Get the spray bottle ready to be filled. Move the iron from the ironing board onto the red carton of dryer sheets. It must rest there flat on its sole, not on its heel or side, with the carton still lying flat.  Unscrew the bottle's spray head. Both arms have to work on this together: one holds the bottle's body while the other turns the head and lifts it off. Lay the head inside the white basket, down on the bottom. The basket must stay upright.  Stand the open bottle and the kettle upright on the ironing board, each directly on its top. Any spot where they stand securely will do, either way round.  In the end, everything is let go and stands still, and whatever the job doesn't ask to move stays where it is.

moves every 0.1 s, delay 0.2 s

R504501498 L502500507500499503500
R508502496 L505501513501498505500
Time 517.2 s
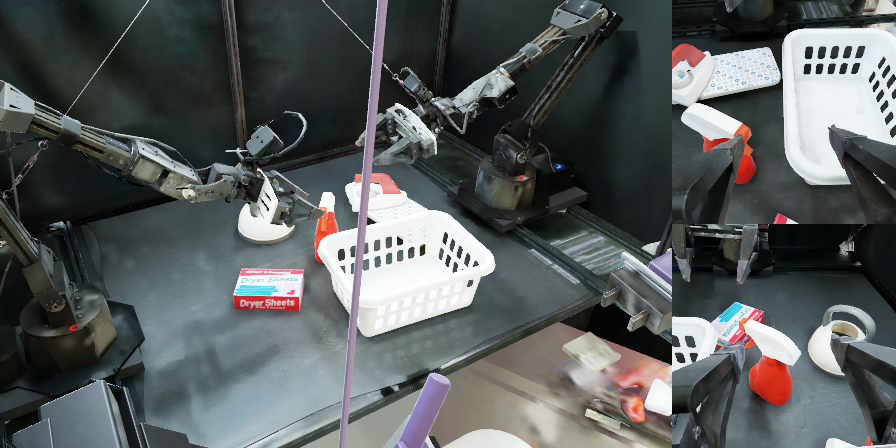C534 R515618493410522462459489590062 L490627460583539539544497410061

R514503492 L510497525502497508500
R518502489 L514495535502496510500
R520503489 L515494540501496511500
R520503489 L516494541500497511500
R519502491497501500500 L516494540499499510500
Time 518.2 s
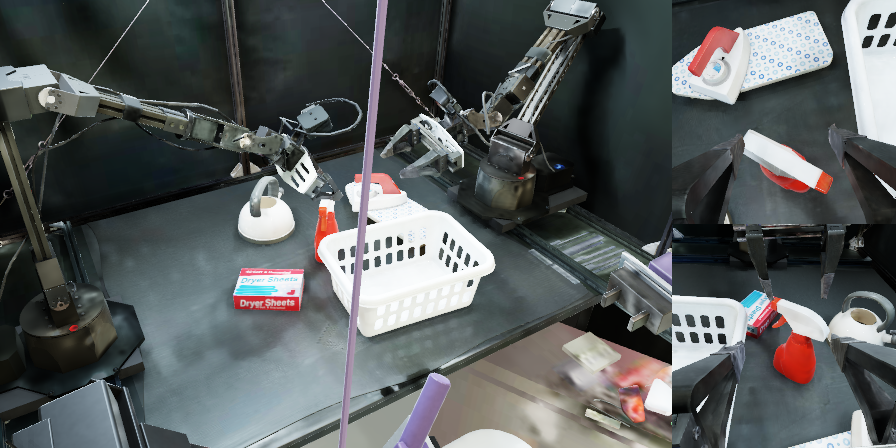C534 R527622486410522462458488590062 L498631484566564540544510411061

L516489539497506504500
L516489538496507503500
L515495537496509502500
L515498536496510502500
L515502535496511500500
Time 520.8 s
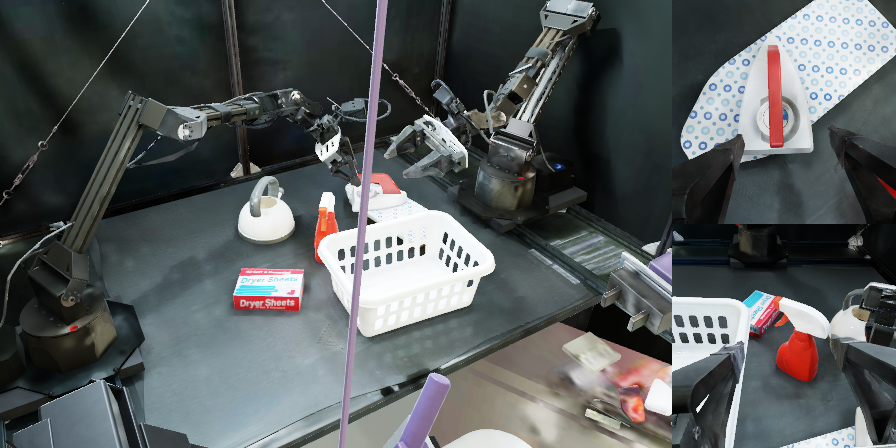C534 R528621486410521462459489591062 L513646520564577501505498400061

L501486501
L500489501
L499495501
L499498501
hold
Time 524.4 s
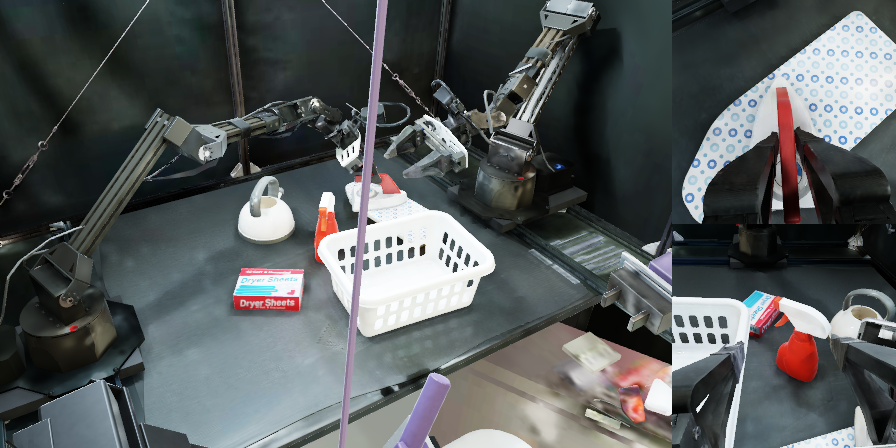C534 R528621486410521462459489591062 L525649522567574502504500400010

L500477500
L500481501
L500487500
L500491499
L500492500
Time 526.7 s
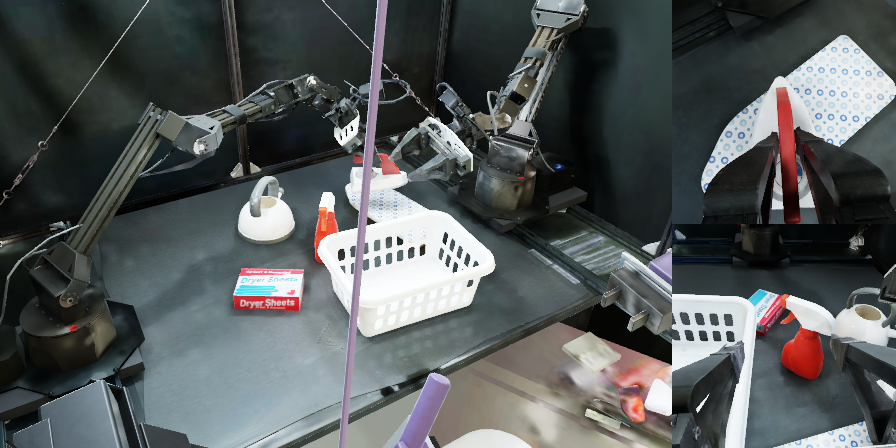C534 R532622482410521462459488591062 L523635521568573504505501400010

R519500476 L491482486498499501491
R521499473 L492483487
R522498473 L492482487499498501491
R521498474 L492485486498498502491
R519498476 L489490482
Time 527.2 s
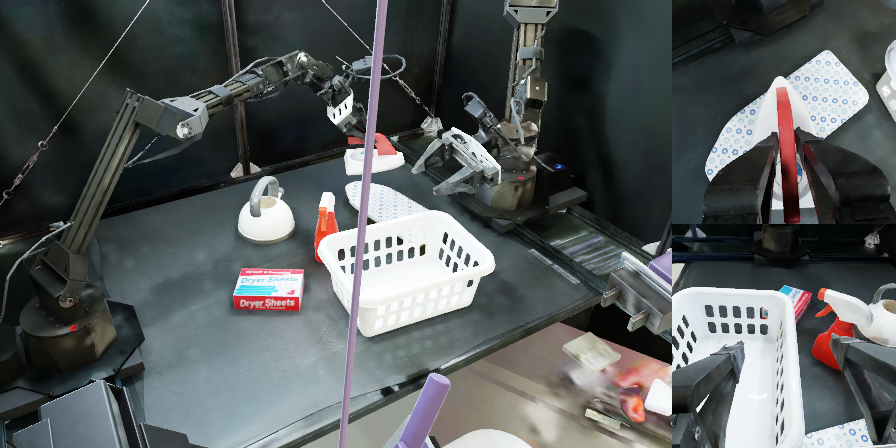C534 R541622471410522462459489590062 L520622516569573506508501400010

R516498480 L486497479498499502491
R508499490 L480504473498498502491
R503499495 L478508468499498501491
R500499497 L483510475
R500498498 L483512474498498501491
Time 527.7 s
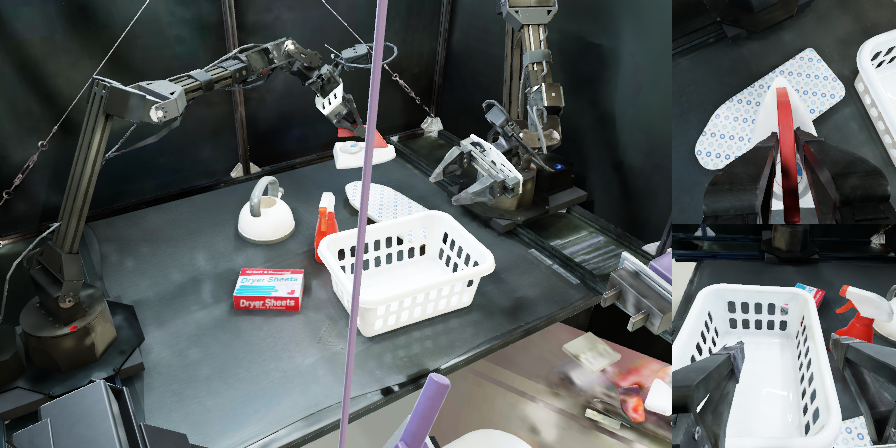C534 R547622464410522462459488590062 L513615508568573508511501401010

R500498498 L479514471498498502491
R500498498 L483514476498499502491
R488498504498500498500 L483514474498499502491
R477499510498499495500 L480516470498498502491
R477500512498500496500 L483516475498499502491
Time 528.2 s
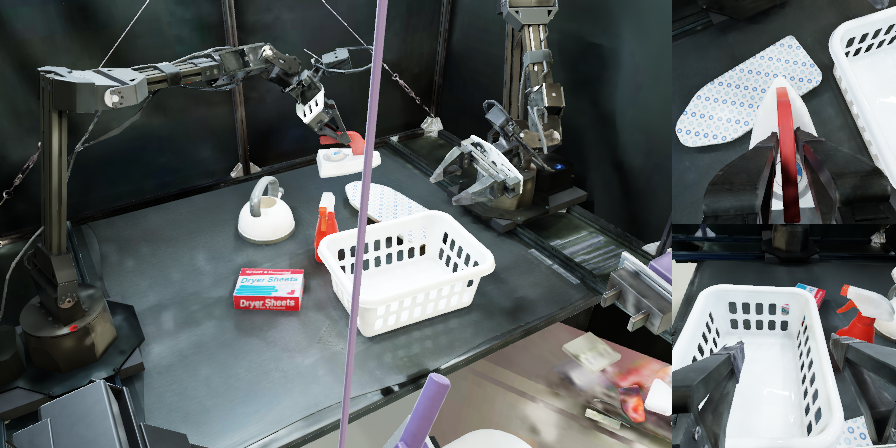C534 R547622463410522462459489591062 L505614497568572510514501401010

R474502516500500496500 L485515477498499502491
R471503516502499496500 L483518476497498503491
R466503520502500495500 L482517476497498503491
R466503521503500495500 L482518474497499503491
R467502519504499495500 L481519475497498503491
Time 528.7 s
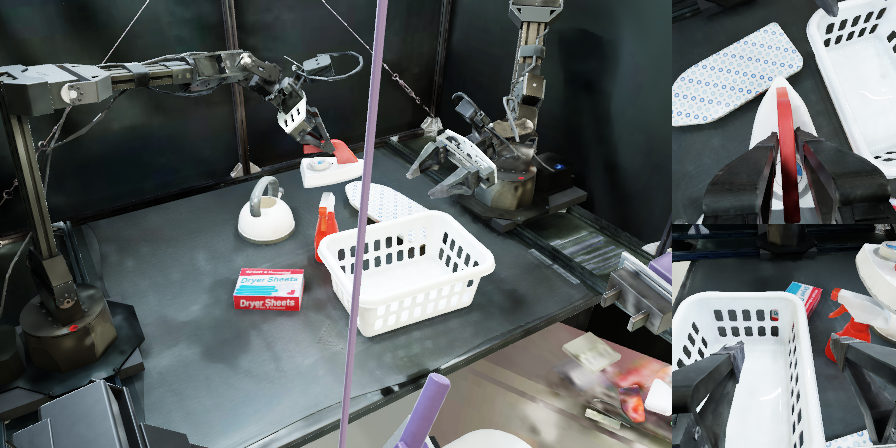C534 R536622468412527462459495591062 L497613487568572513517501401010

R466500518505499495500 L481519475497498503491
R465498517505499494500 L481519475498498503491
R465499517506498494500 L481520475498498504491
R465500517507497493500 L481521474497498504491
R464500518508495492500 L481521475497499504491
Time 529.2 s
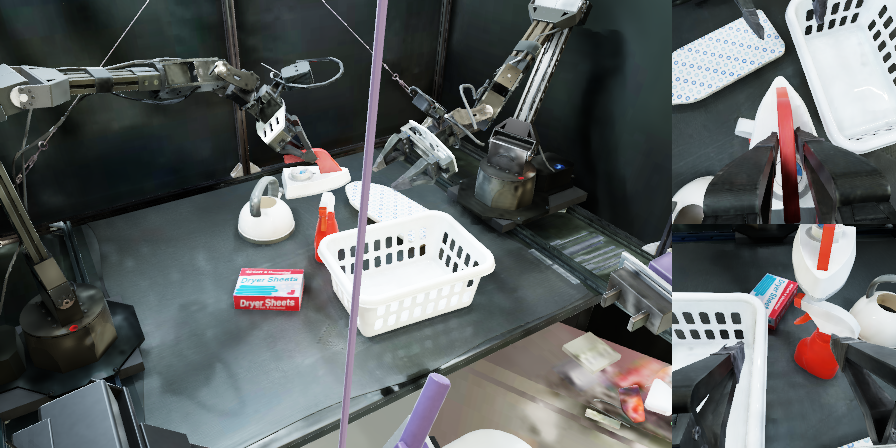C534 R521623477415538464458492590062 L489612476568571515519502402010

R464500518508494491500 L481521476497499504491
R465500518508493491500 L481521476497498504491
R465499518508492490500 L482522475497498504491
R465498517507491490500 L484527477497499505491
R465498518508490489500 L485532481497499505491
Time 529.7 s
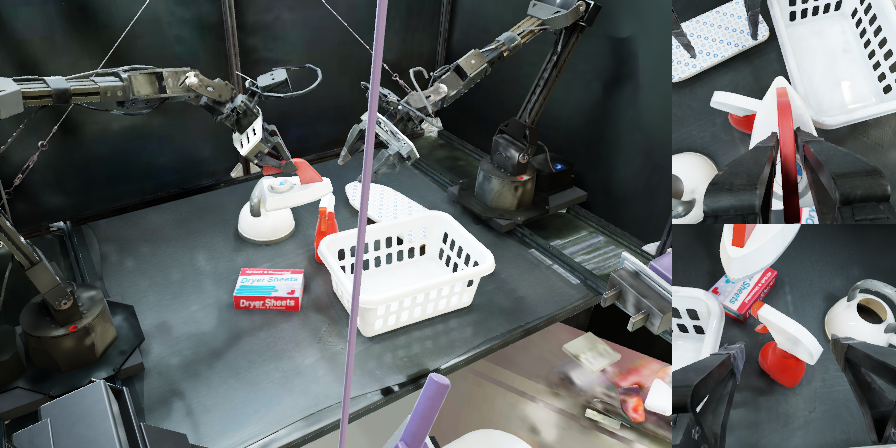C534 R505624485424553463450487585062 L480612465569571517522501403010

R465498518508489489500 L488541486497498505491
R466499518509488489500 L491546489497498505491
R468502518509487489500 L492550490497498505491
R470505517509486488500 L493550491497498505491
R472507516509486487500 L492550491497498505491
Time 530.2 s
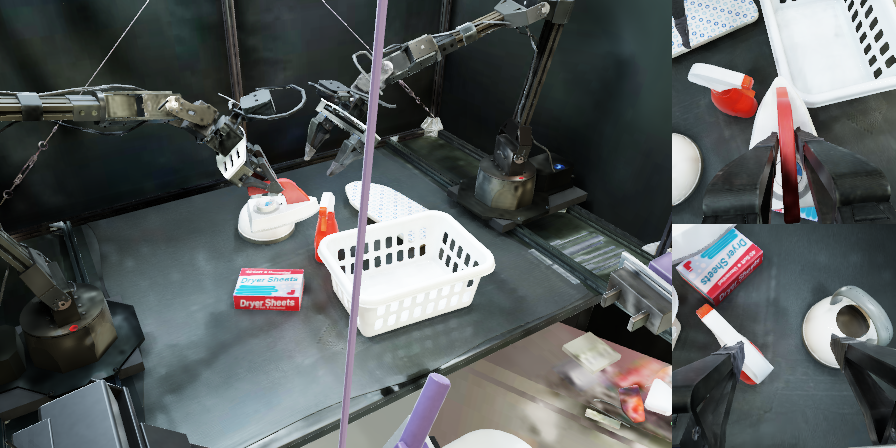C534 R490626493441571461434487574062 L475619457568571518525501403010

R472508516509486488500 L492550491497498505491
R473508515510486488500 L491550489497499505491
R473507515510486489500 L490550489497499506491
R474506515510487489500 L491550491497499506491
R474505515509487490500 L492551492497499506491
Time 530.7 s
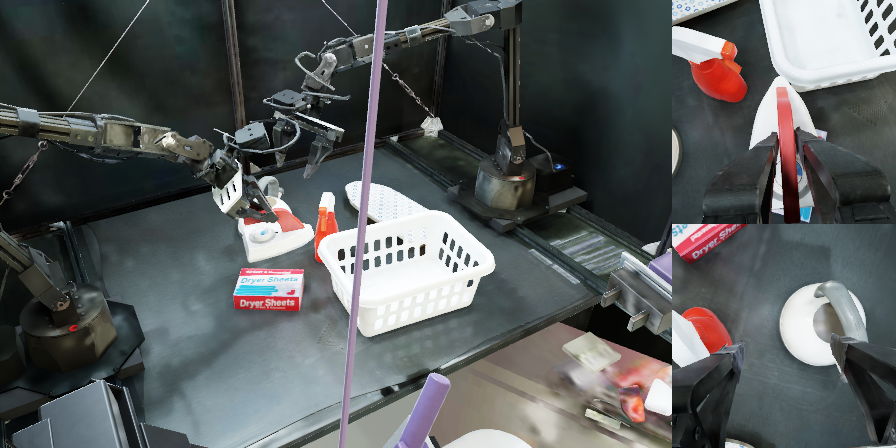C534 R478633500466587464418492557062 L472631454568570520528501404010

R476504515509488491500 L493550495497499506491
R477502514509489492500 L494549497496499507491
R481499511507491495500 L494542497496499507491
R486496508505493497500 L493537496495499507491
R492491503502496500500 L493530496496500506491
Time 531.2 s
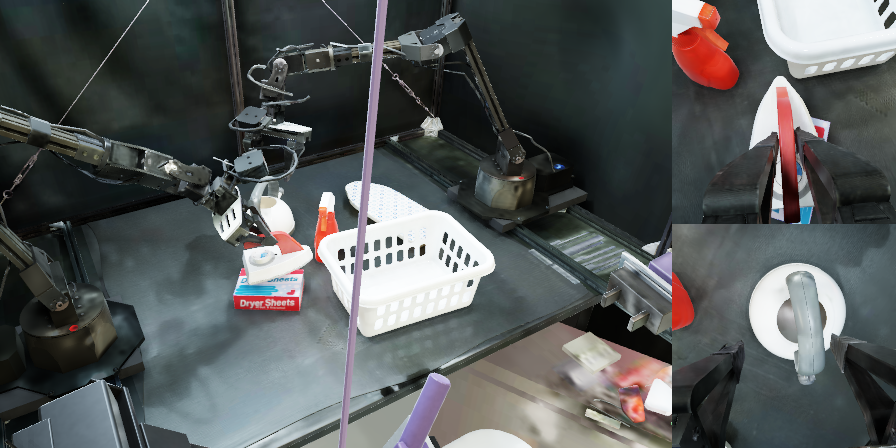C534 R467640507488596474409500541062 L472642452568570521529501404010

R497489501 L493528496496500506491
R499487499 L492526497496499507491
R500487500 L492526497496499507491
R500487499 L492525496497501507529
R500487498 L492525495497501507529
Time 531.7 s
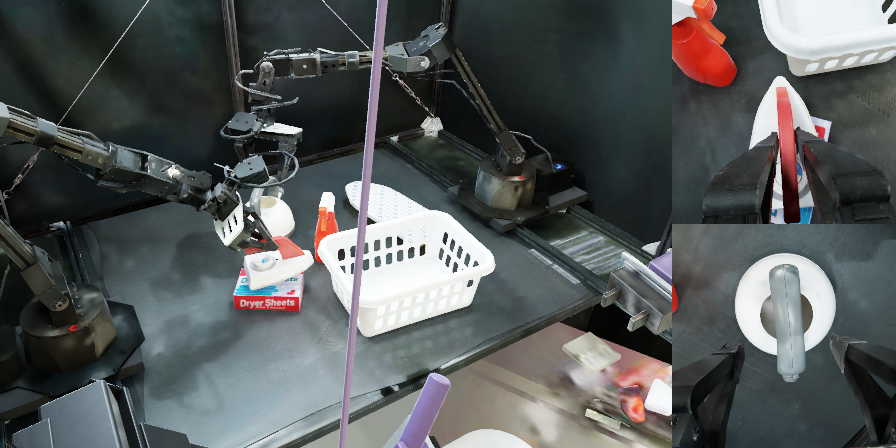C534 R464641509492597478408501538062 L472644452569570521530500404010

R500487498 L494518497497500505522
R500489499 L496511498498500503500
R500490499 L498506499
R500492500 L498504499
R500495500 L499496500
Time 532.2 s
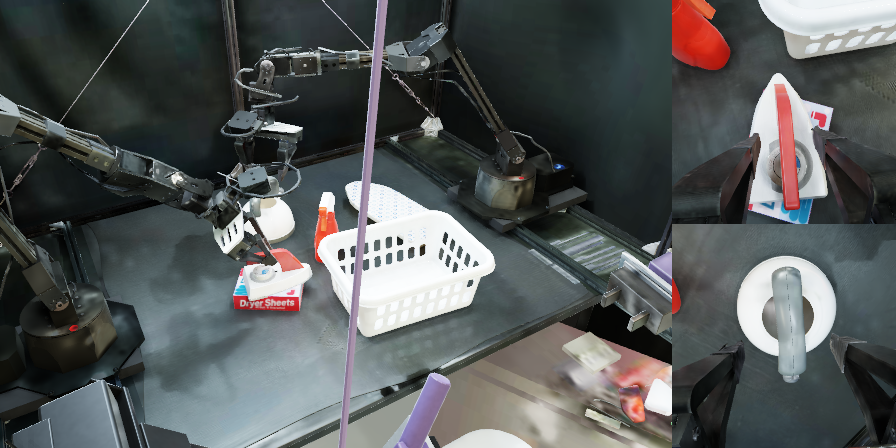C534 R464640508492597477407501537062 L470649451565574519529499404037

R500497500 L500489500
L501481500
L503475502
L504474504503501498500
L504477504503501498500
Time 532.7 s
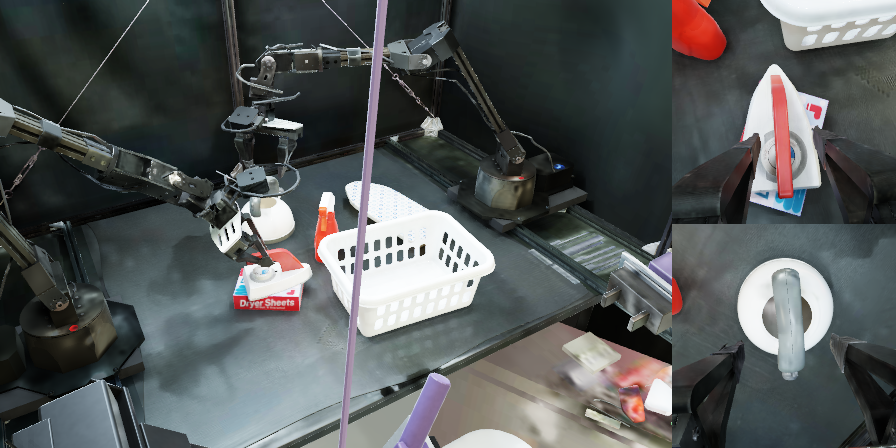C534 R464638508491597476407500537062 L469648450563576518530497405037

L505481503502501498500
L505483503
L504483503
L504482503
L505482503502500498500
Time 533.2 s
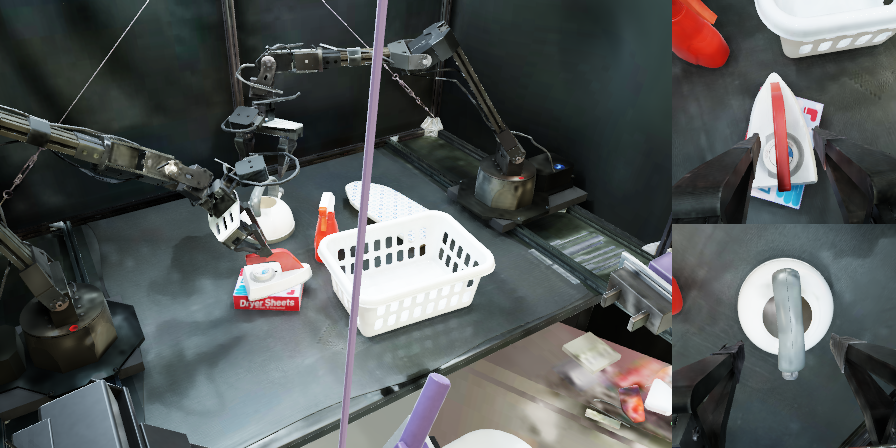C534 R465638508491597476407500537062 L469643450563576518529498404037

L505483503
L505486504502500498500
L505488503502501497500
L505490503502500497500
L504490502
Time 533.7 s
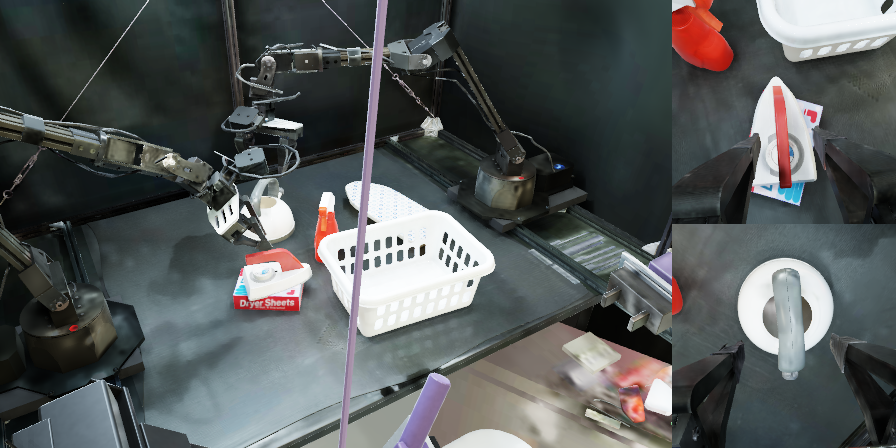C534 R465638508491597476407500537062 L469640450562576518529499404037

L504491503
L504491502
L504492502
L503495502
L502497500
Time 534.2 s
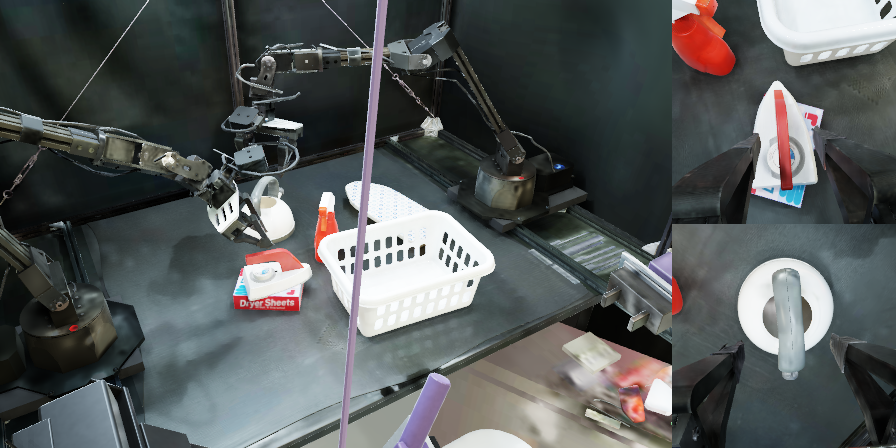C534 R465638508491597476407500537062 L469639451564575519529500404037

hold
hold
hold
hold
hold
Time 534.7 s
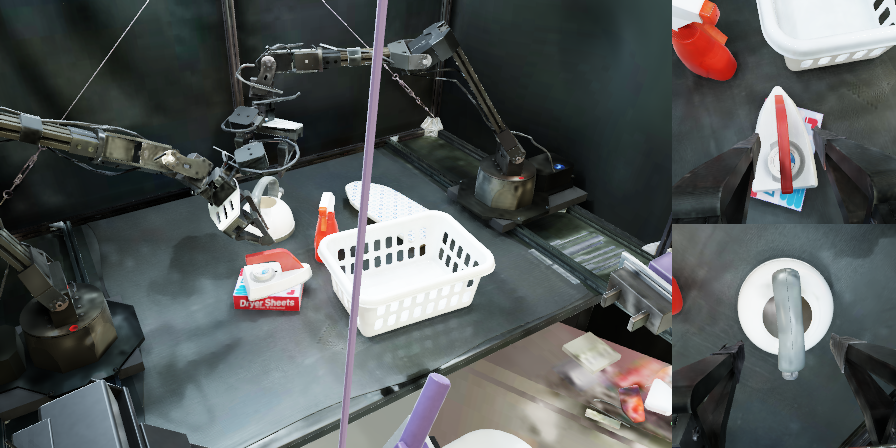C534 R465638508491597476407500537062 L470638451564574520529500404037

R499506499500500500494
R498511498500500500494
R497519496500500500491
R498528493500499499493
R500530493
R501530493500499497500
R503524494500499497500
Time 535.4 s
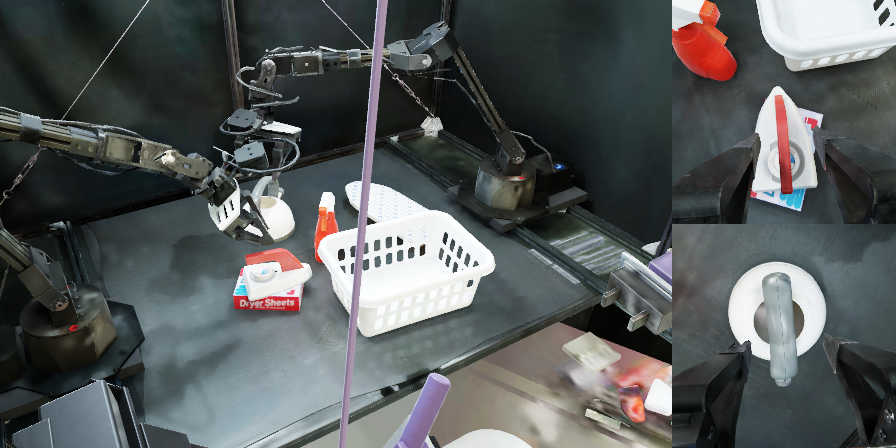C534 R462641508487596477407497537051 L470638451564574520529500404037

R504518495500499497500
R504515495500499497500
R503514495500499497500
R503514496500499497500
R503511496500499497500
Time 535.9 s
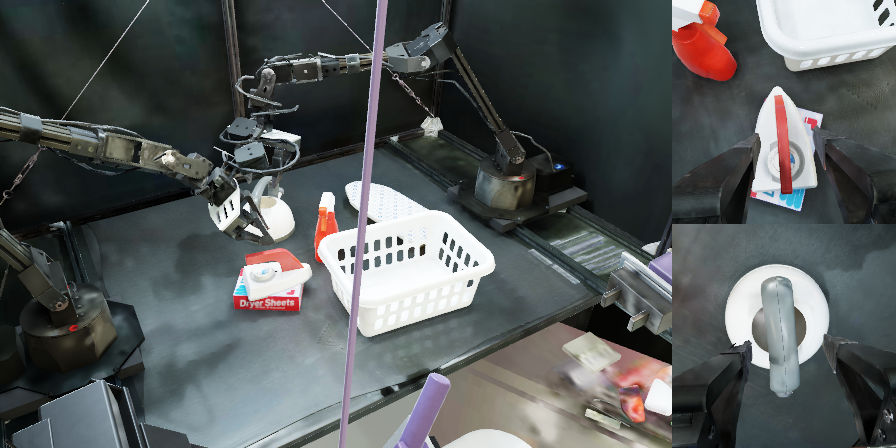C534 R462644507487596476407497537051 L470638451564574519529500404037

R502506498500500498460
R501504500500500499460
R500501500500500500463
R500500501500500500482
R500500500500500499482
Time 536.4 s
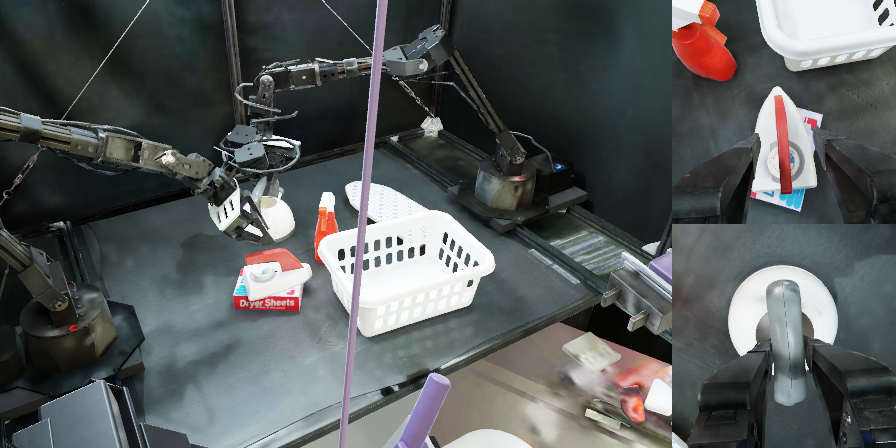C534 R463647506490597476407499537019 L470638451564574519529500404037

R500500501500500500482
R500495499
R500492501
R500483500
R499474500
R498473500
R498475500
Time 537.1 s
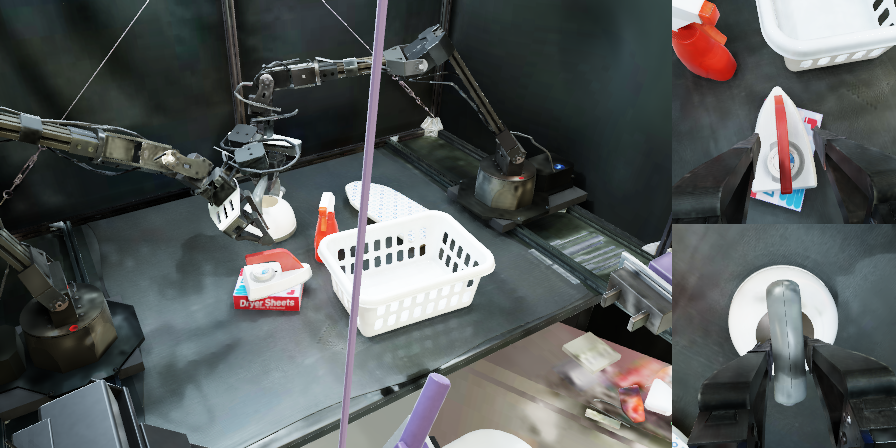C534 R464646506491597476407500536019 L470638451564574519529500404037

R497481500
R497484500
R497487500
R497488500
R497488500
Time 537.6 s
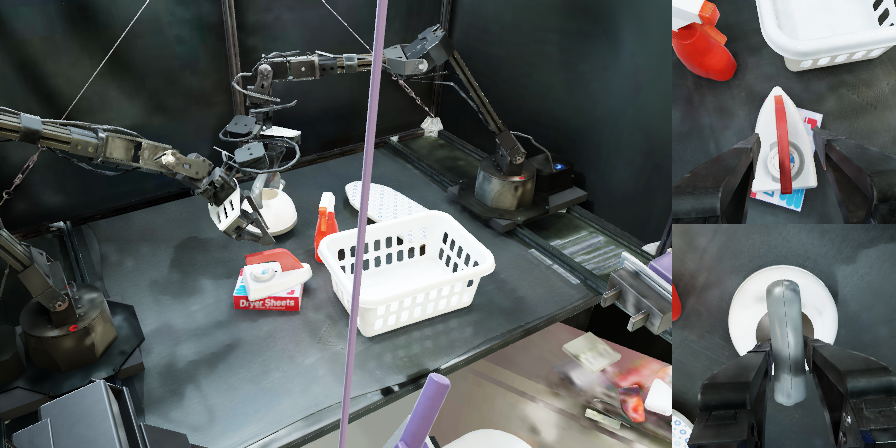C534 R464642506492597476407501536019 L470638451564574519529500404037

R497488500
R498489500
R498491501
R499492501
R500494500
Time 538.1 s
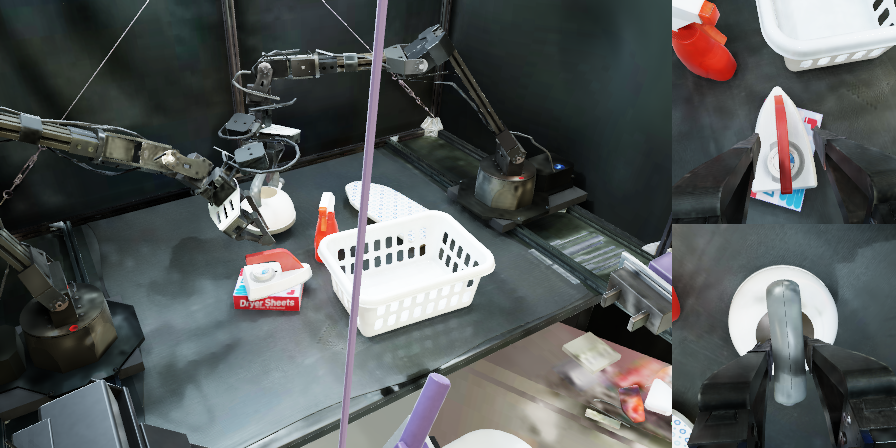C534 R463641506491597476407501536019 L470638451564574519529500404037

R500497500
hold
hold
hold
R503496500
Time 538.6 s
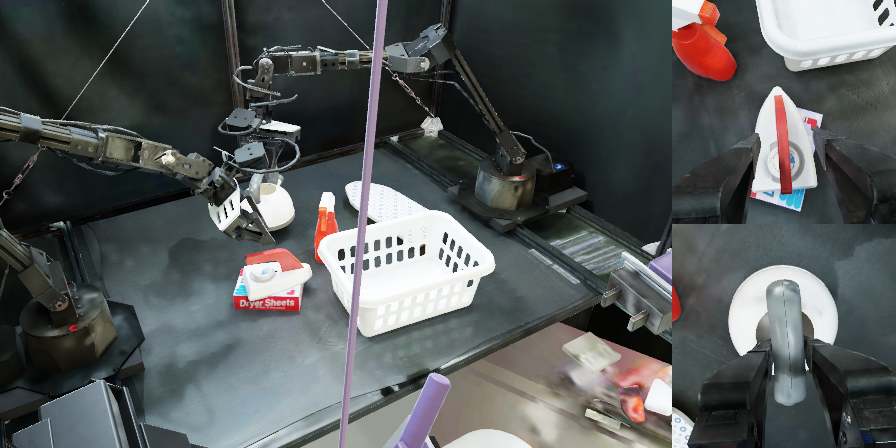C534 R463639506490597476407499536019 L470638451564574519529500404037

R505491501
R510484500500502499490
R515481499
R518478500500502498490
R519477499
R518478499500501499490
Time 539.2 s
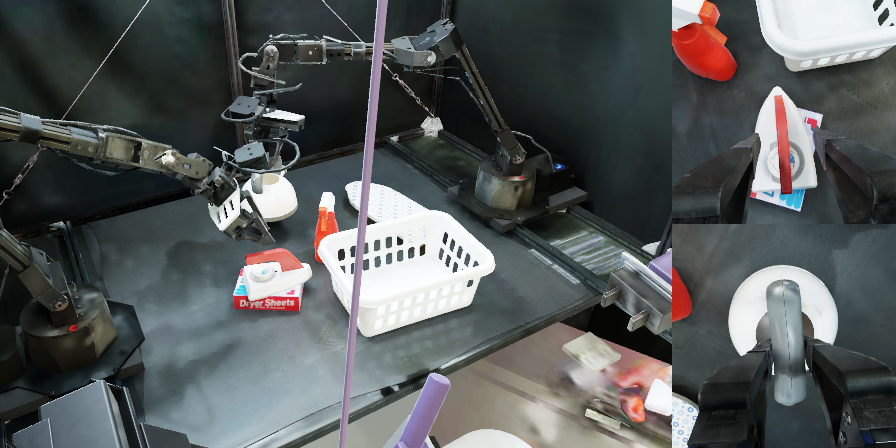C534 R466632506489596476408498538019 L470637451564574519529500404037

R518479498500501499490
R518479498500502498490
R518480498
R518480498501501498490
R518480499501501498490
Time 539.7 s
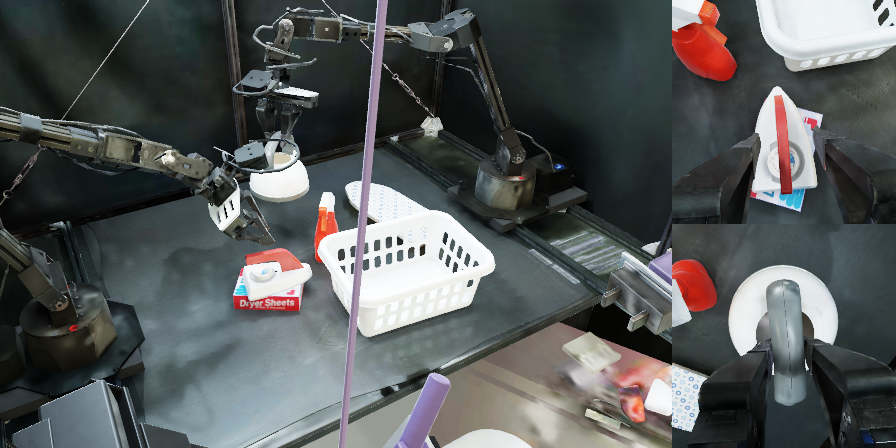C534 R473619506487596476409498541019 L470637451564574519529500404037

R518480498500502498490
R518481499
R517480499
R516480498500501498490
R516480498
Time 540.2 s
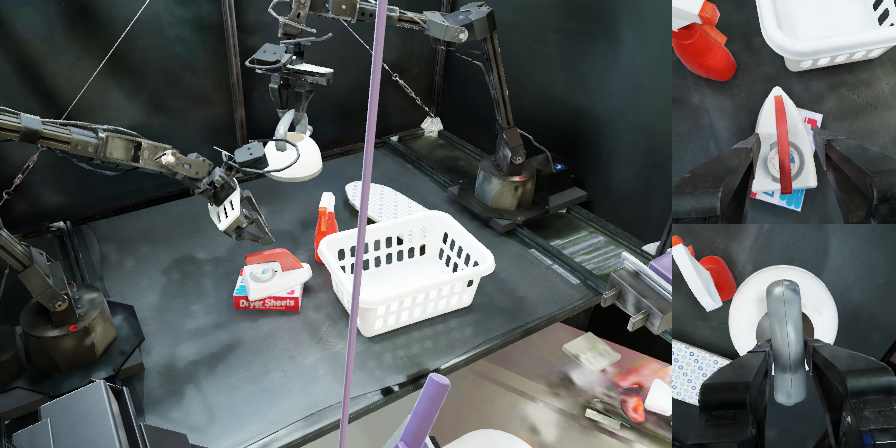C534 R480608506487596477410498544019 L470637451564574519529500404037

R516480498500502499490
R519487498
R523493498500502499490
R532502497
R537506498501502498490
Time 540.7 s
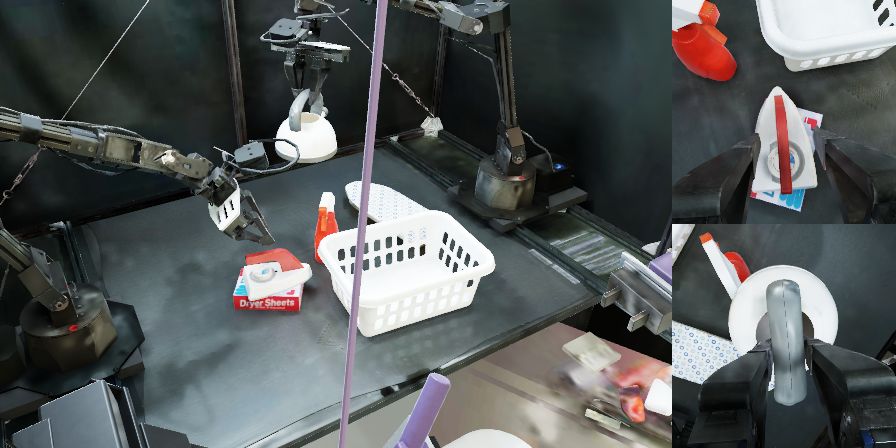C534 R488597506486596477412498547019 L470637451564574519529500404037

R527509498501501497490
R528510498500502497490
R533512498500502497490
R527511498500502497490
R524510497500501497490
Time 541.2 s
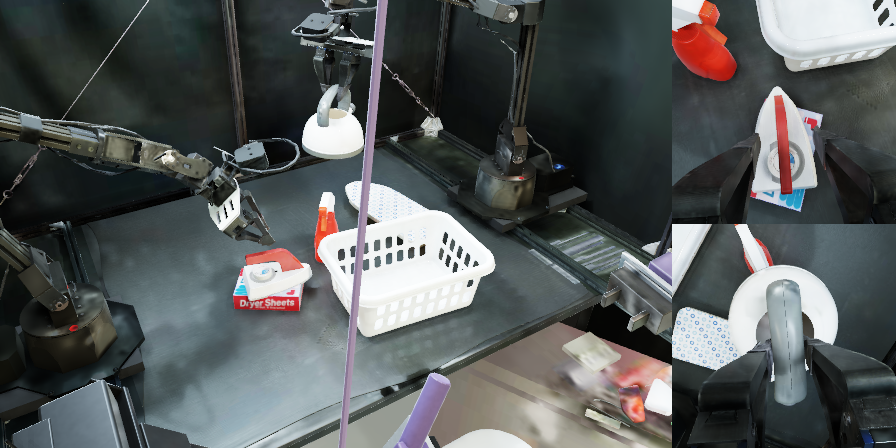C534 R502596505484596478413497549019 L470637451564574519529500404037

R524512499501501496490
R526513499501501496490
R527515498501502497490
R525527498500502496490
R524537498500502496490
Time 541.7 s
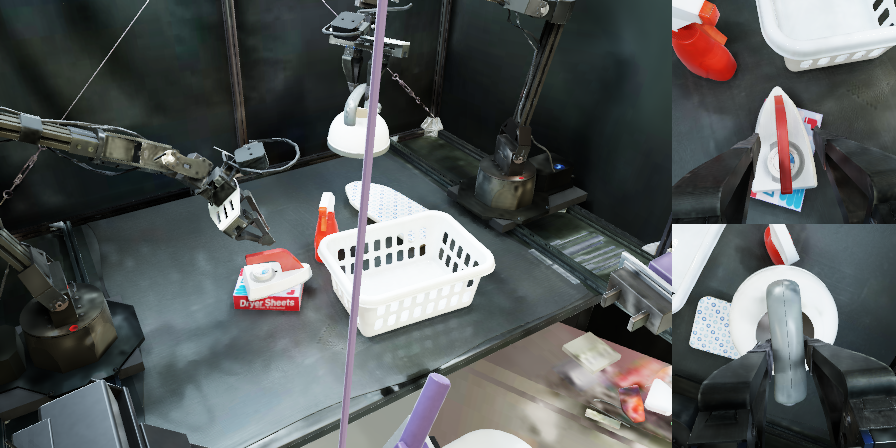C534 R515595504483596478414497552019 L470637451564574519529500404037

R515533499501502496490
R515535498501502496490
R518540498501502496490
R514535498500501496490
R515537498500501496490
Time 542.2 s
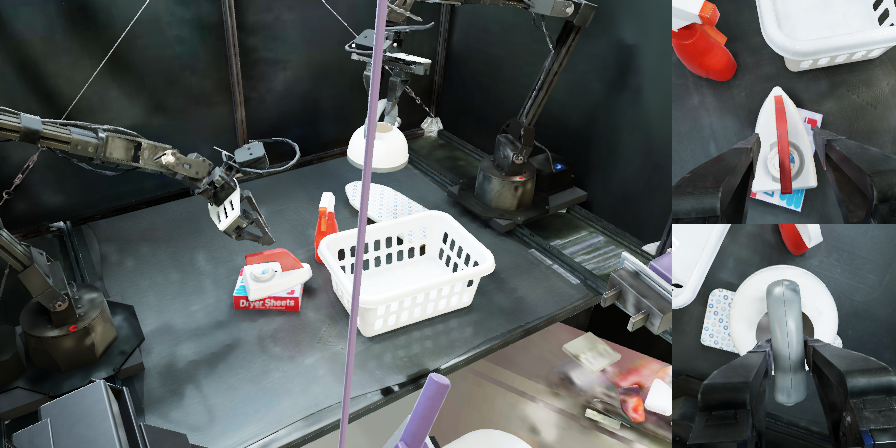C534 R524604504482596479416496555019 L470637451564574519529500404037

R518541499501502495490
R515535498501502495490
R517537498501502495490
R520541499501502495490
R516535499501501496490
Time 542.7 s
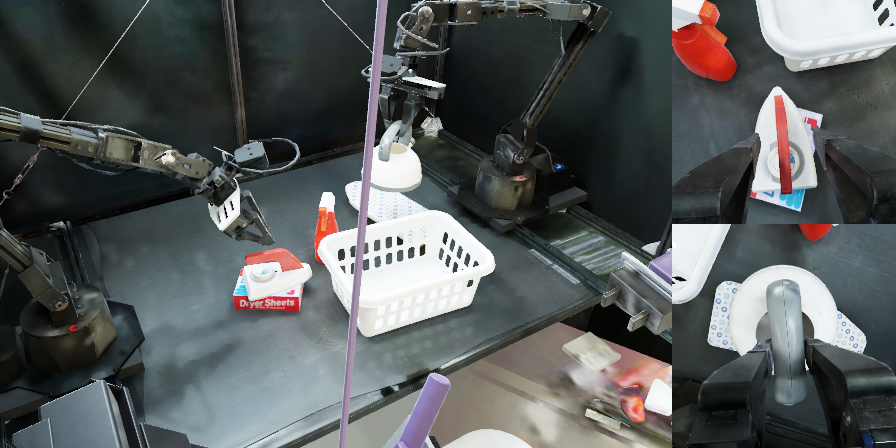C534 R532615503481596479418496557019 L470637451564574519529500404037

R515533499501501496490
R515534500501502495490
R514537500501501495490
R512537500501500495490
R507536499501500495490
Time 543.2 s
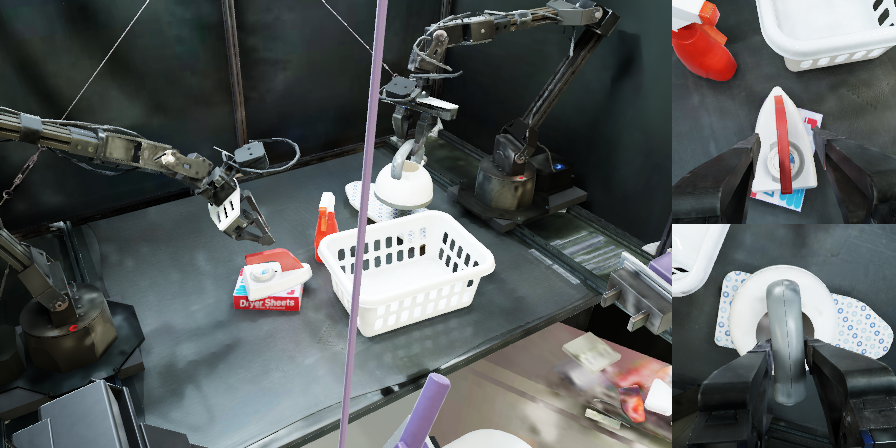C534 R539625503480596479420496559019 L470637451564574519529500404037

R504535499501500495490
R503530499501500495490
R503526500501500494490
R504521499501499494490
R503517500501499494490
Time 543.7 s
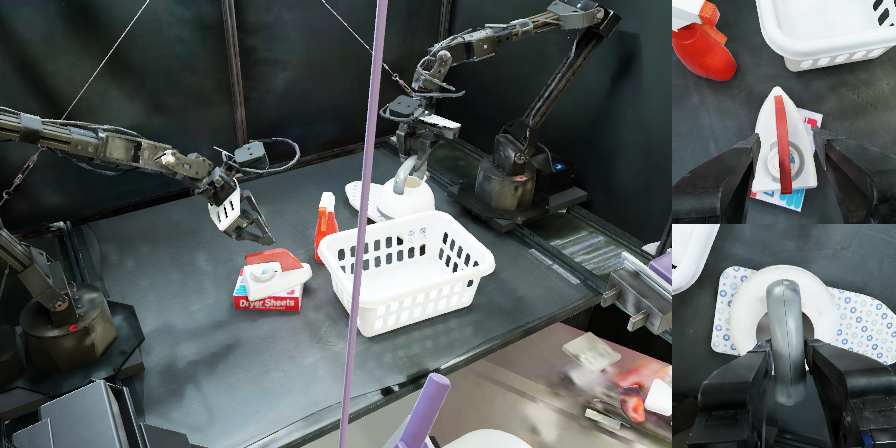C534 R540634503478595479420495560019 L470637451564574519529500404037

R503515500501499494490
R503515500502499494490
R503515500502499494532
R503515500502499494532
R503511500501499495526
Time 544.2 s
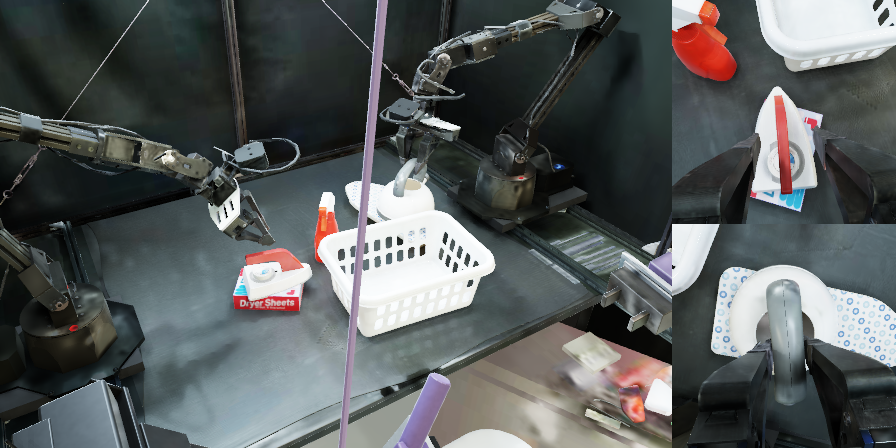C534 R540635503479595479420496560021 L470637451564574519529500404037

R502506501501499497507
R502503501
R502502500
R501495501
R500488500
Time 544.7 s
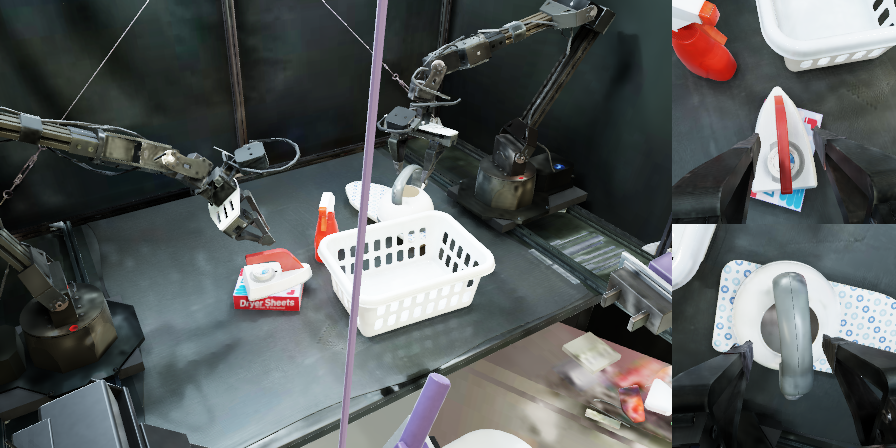C534 R541638503484597480420499560049 L470637451564574519529500404037

R498475500
R496465499
R496465499499501503500
R497471499499501503500
R497481500
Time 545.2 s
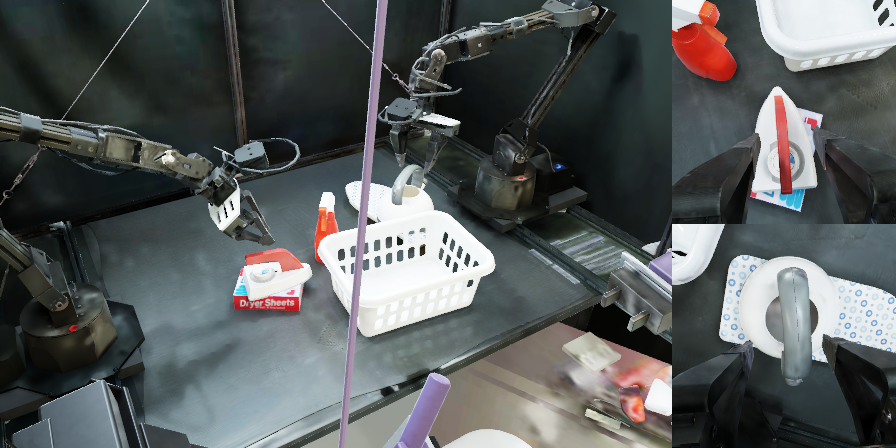C534 R542632503486597480419500559049 L470637451564574519529500404037

R497488500
R496492500
R496492500
R496492500
R498495500
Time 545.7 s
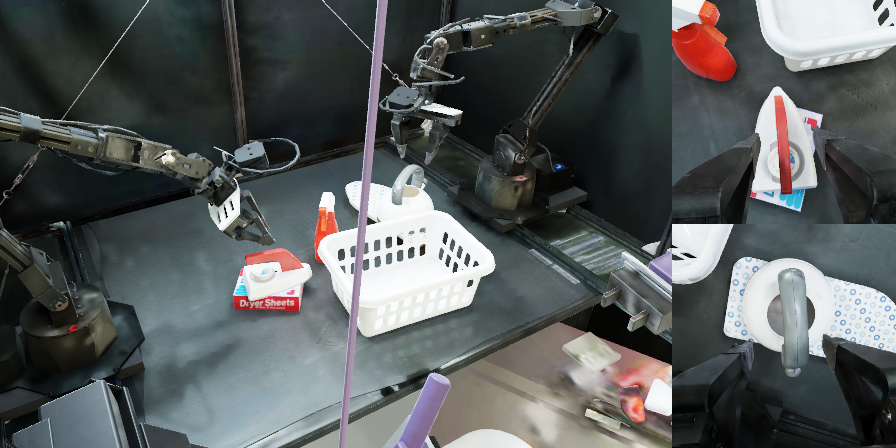C534 R542627503486597480419500559049 L470637451564574519529500404037

R499497500
hold
hold
hold
hold
